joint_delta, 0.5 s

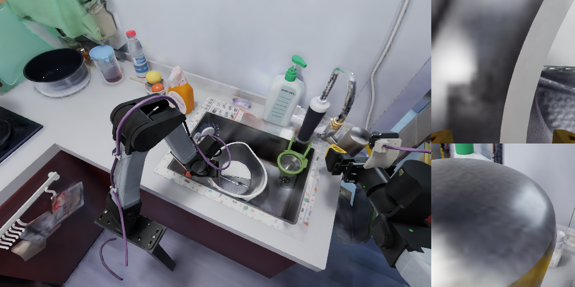R joints 15 63 37 14 -11 -2, 357 -185 243, 88 42 -22, 43 -90 0, 83. L joints -22 116 37 13 -7 -38, 318 205 -95, 41 -3 -91, 28 -95 16, 50. Camera -82 -16 717, 53 25 -81, 42 -91 0

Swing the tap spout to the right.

R409522520506304464499 L510531529517517520499
